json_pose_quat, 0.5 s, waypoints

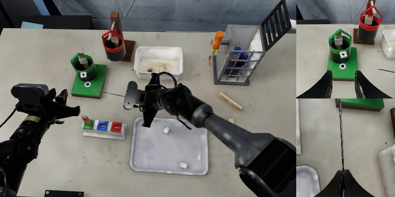R 348 64 121, 37 45 -81, 93 -15 35, 1. L 305 290 233, 87 -5 -49, -5 -100 1, 27. Camera -3 4 850, 44 5 -90, 5 -100 -3
{"right": {"position": [0.348, 0.064, 0.121], "rotation": [0.036, -0.693, -0.652, -0.304], "gripper": 0.001}, "left": {"position": [0.305, 0.290, 0.233], "rotation": [0.015, 0.862, -0.020, 0.506], "gripper": 0.027}}

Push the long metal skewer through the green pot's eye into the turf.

{"right": {"position": [0.424, 0.181, 0.212], "rotation": [0.138, -0.695, -0.468, -0.529], "gripper": 0.000}, "left": {"position": [0.295, 0.294, 0.228], "rotation": [0.008, 0.865, -0.017, 0.501], "gripper": 0.028}}
